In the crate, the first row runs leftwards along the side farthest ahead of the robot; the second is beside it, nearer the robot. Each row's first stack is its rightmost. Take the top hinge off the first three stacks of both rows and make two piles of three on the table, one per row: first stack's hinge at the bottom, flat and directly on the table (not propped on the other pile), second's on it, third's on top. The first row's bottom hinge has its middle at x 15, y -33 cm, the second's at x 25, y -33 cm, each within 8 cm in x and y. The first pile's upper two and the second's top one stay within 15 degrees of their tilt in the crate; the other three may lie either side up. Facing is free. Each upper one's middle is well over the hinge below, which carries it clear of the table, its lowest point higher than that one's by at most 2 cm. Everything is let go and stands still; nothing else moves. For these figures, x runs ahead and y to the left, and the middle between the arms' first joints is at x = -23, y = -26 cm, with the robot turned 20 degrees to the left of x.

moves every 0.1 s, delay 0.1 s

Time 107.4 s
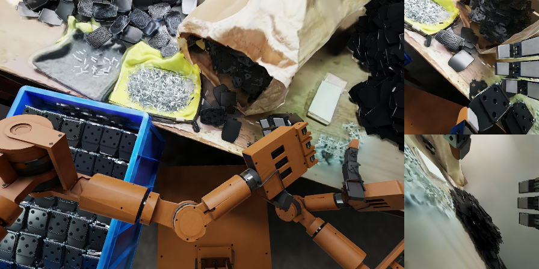C580 R623632266500538593400499500114e621628176 L549640262460591510521499598067e427590248

L544506539499498500500
L529510539e525505487
L518513535e516509486
L510516521
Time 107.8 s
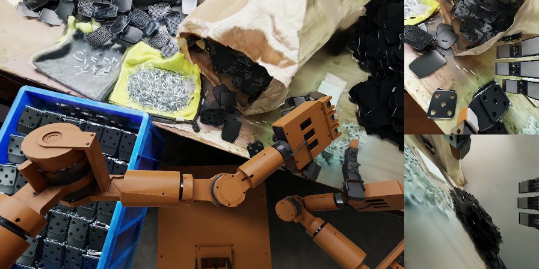C580 R623632266500538593400499500114e621628176 L561644278460591508519499598067e440591244

L504516512
L501512505
L500507501
L500503500500500500525
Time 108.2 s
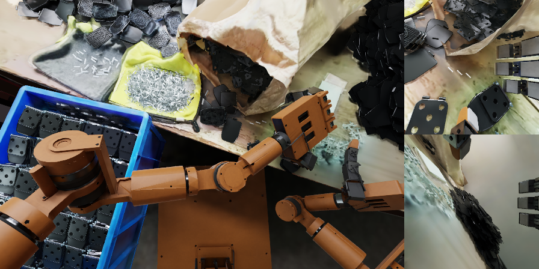C580 R623632266500538593400499500114e621628176 L563648281461591509519499598067e442594241

L500501500500500500525e501505495
L500500500500500500507e500504496
hold
hold
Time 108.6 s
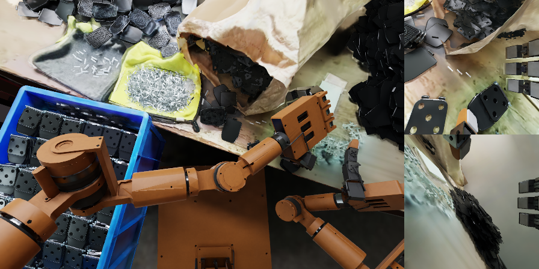C580 R623632266500538593400499500114e621628176 L563649281461592509519499598090e442595240

hold
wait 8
L499491498
L499481496
L495474489
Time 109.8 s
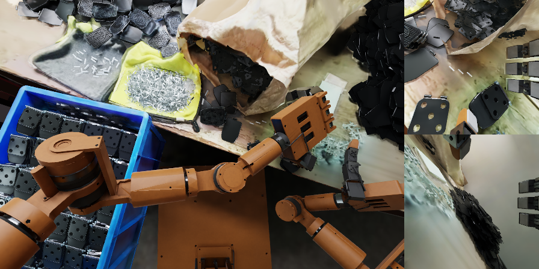C580 R623632266500538593400499500114e621628176 L562646280460591508519500598090e441594242

L491470481
L489473476500500500506e491496507
L488476476500499500506e492501503
L490482480
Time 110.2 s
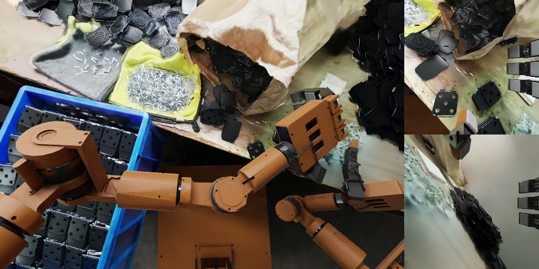C580 R623632266500538593400499500114e621628176 L559634271461591509519499598095e438590245

L492487485
L496493493
L499498498
hold
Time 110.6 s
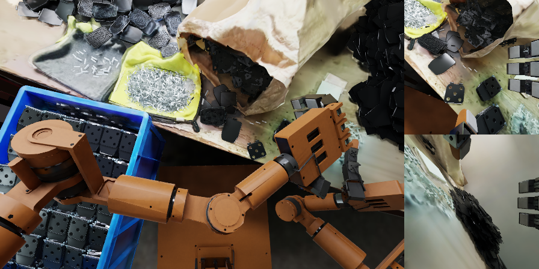C580 R623632266500538593400499500114e621628176 L557630267461592508519500598095e437590246

hold
hold
hold
hold
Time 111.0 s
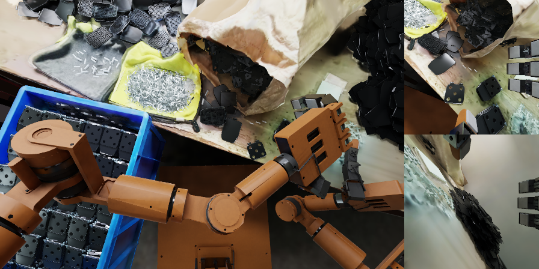C580 R623632266500538593400499500114e621628176 L557630267461592508519500598095e437590246

hold
hold
hold
hold
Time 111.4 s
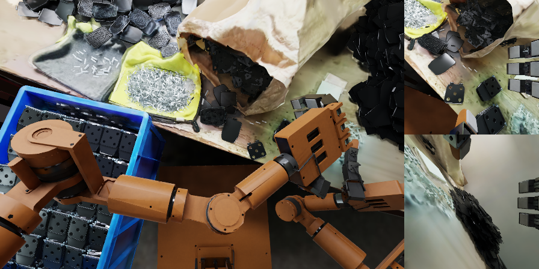C580 R623632266500538593400499500114e621628176 L557630267461592508519500598095e437590246

hold
hold
hold
hold
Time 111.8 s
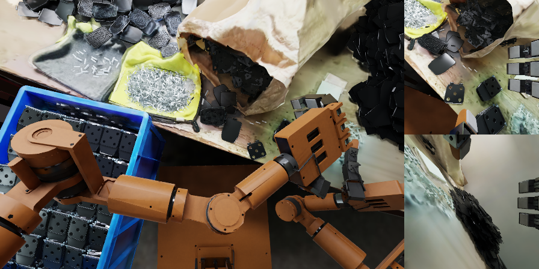C580 R623632266500538593400499500114e621628176 L557630267461592508519500598095e437590246

done
